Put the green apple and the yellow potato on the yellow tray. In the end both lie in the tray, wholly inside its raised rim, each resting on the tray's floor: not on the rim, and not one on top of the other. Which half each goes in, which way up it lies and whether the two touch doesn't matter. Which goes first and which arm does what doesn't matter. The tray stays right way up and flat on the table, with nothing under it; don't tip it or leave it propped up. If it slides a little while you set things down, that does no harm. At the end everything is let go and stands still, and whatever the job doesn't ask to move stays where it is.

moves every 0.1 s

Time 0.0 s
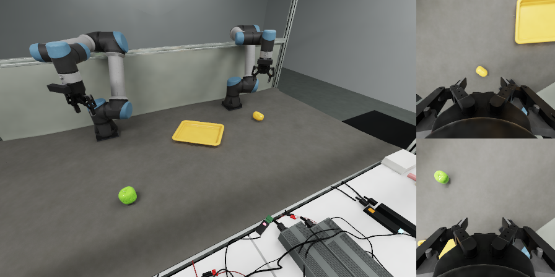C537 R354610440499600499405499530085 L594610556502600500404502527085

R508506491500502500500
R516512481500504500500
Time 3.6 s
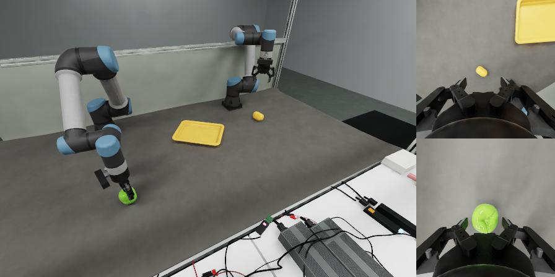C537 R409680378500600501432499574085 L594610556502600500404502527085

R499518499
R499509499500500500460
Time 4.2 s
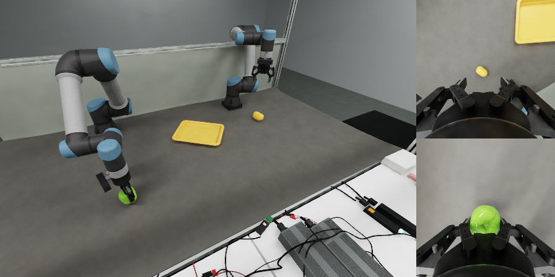C537 R409683378500600501432500574062 L594610556502600500404502527085

R499500500500500500460
R498500500500500500460
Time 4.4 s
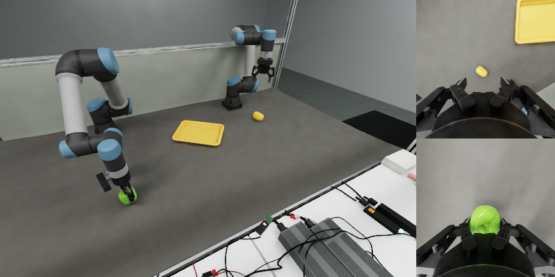C537 R409683378500600501432500574062 L594610556502600500404502527085

hold
hold
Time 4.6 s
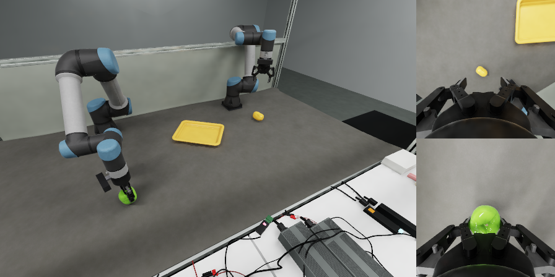C537 R409683378500600501432500573062 L594610556502600500404502527085

hold
hold
R499486499
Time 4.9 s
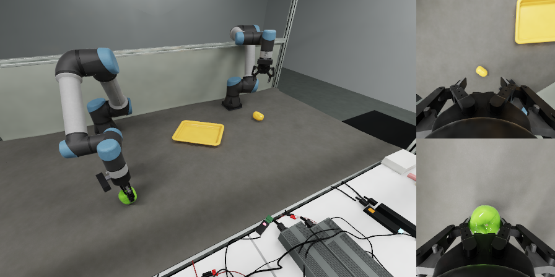C537 R409683378500600501432500573062 L594610556502600500404502527085

R499472499
R502451505
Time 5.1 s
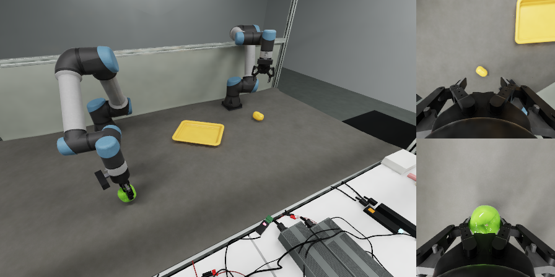C537 R409678379500600501432499573062 L594610556502600500404502527085

R505440511
R515445531
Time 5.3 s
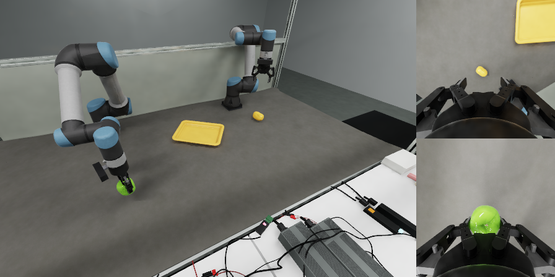C537 R410668382500600501432499574062 L594610556502600500404502527085

R524458547
R531478562
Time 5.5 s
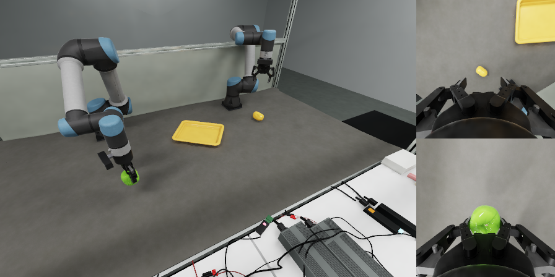C537 R415661391500600501432499574062 L594610556502600500404502527085

R532488564
R532496566
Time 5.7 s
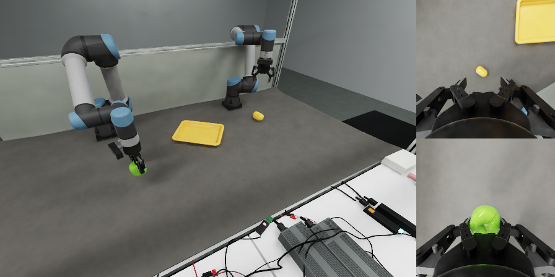C537 R421660403500600501432499574062 L594610556502600500404502527085

R532497566
R532497567
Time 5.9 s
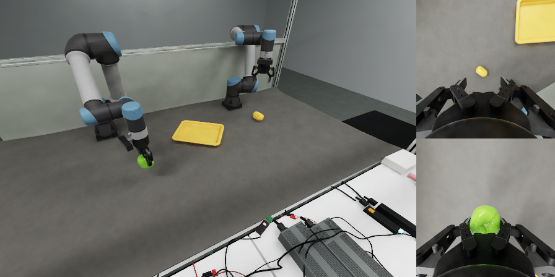C537 R426660415500600501432499574062 L594610556502600500404502527085

R532497567
R532497567
